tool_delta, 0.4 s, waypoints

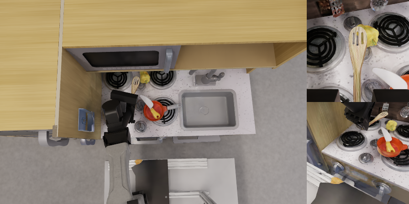R -98 915 139, 17 71 69, 97 -2 -22, 7. Camera 995, 0 98 18, 100 0 0

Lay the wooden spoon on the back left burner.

R502452542521502480493
